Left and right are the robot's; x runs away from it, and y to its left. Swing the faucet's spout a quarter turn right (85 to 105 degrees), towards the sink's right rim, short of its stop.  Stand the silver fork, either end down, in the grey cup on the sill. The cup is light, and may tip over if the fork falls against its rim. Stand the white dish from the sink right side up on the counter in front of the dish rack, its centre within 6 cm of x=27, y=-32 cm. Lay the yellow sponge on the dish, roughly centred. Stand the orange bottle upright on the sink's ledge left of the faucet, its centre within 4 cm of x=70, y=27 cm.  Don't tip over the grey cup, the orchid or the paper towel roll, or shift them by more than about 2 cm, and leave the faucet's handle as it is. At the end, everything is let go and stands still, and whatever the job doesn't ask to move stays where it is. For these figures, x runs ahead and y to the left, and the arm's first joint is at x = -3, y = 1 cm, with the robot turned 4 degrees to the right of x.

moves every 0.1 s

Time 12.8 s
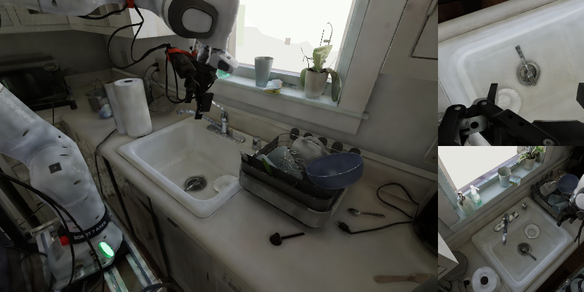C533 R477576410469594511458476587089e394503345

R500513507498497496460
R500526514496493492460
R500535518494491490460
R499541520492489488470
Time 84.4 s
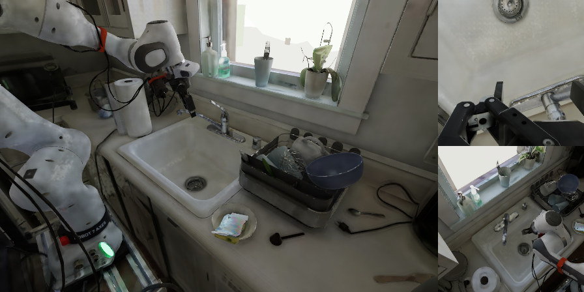C533 R470597458521597516461493592078e376506364

R497501531495506502500
R497500534495506502500
R497500536495506503500
R495499541495507503500
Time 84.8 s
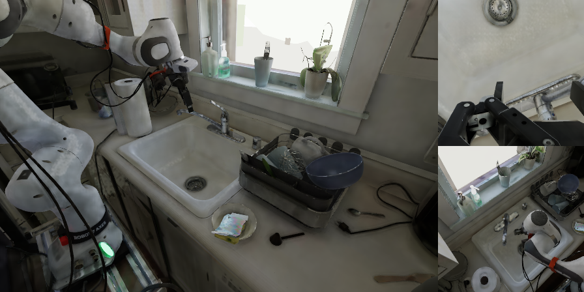C533 R468597467519597512467495594078e382506369

R496500534496505503500
R496500536497505503500
R495501538497506504500
R493501544496507504500
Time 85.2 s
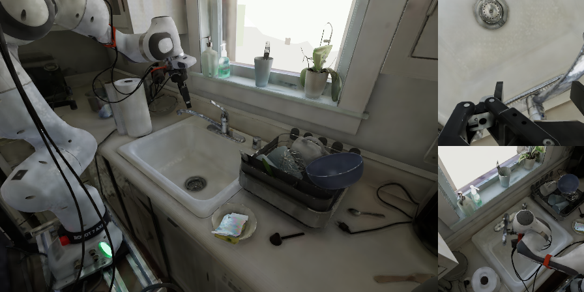C533 R465597479519598506474499597078e397505373

R494500536498505504500
R495507538500504505500
R496516538500504506500
R494519534500503505500
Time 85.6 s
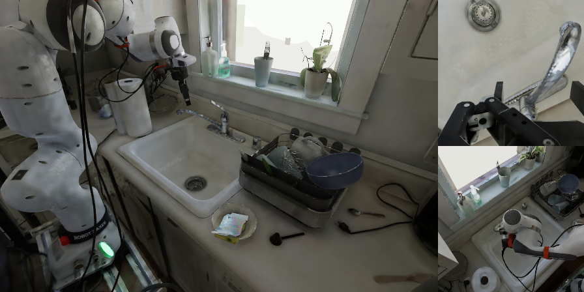C533 R464599488517598503480500598078e417507374

R491528531500502505500e552522519
R493531523500501503500
R495529517
R496519513
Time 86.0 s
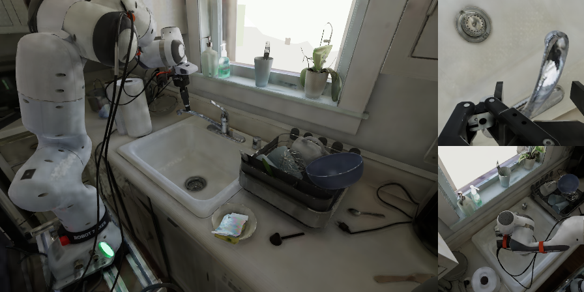C533 R462609494512599502482500598078e430513379

R498514512
R499511511
R500510510501498498500
R499510510502498498500
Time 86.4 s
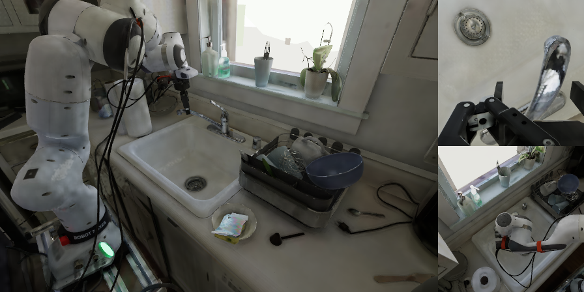C533 R462613495512599500482502598078e433515381

R499509511502498498500
R499509511502498498500
R499508510502498498500
R499508510503498498500
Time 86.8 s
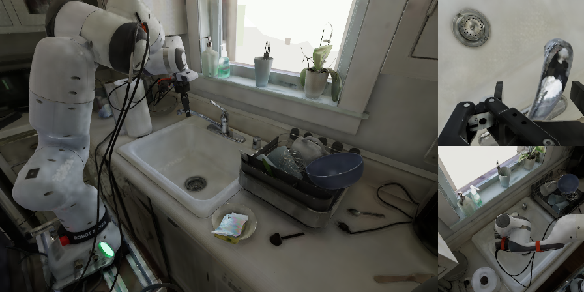C533 R462616495512599500482502598078e434516382

R499505510503498498500
R499503509503498498500
R499500508502498497500
R499499508502498497500
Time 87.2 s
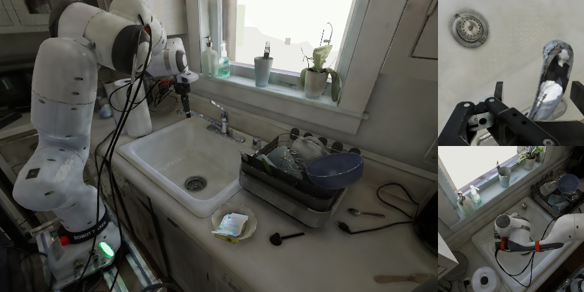C533 R462618496511599500482502598078e435517383

R499498507502498497500
R499498507502498498500
R500498506502499498500
R500499504
